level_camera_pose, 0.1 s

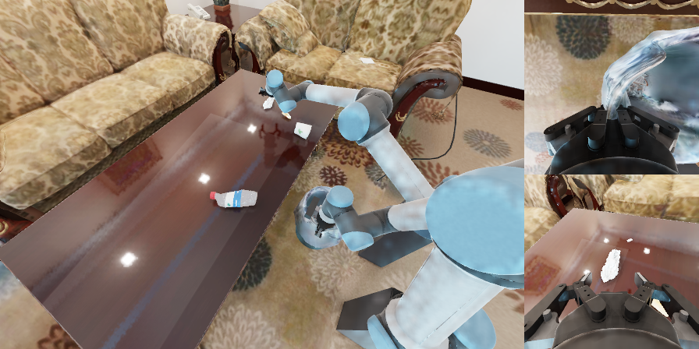R 60 687 1109, -1 74 68, 99 12 -11, 85. L 255 844 338, -1 100 0, 51 0 86, 6. Camera 1297, 1 80 60, 100 -1 0
R515672527499574568599512489085 L564711335499600500551500586006

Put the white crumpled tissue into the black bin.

R515674529498573568599511490085 L564711334499600500551500586000
